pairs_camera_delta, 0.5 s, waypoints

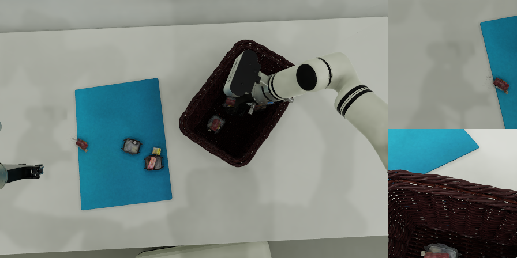R 101 -69 924, -39 9 92, 37 -89 24, 37. L -342 82 747, 1 0 100, 100 4 -1, 28. Camera 912, 0 -26 -96

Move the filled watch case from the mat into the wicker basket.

R: position x=+0 y=-1 z=+12 rotation rx=-0.1 ry=+0.0 rz=+0.5 grip=+15 | L: position x=-1 y=+1 z=+1 rotation rx=+0.0 ry=-0.1 rz=-0.1 grip=-1
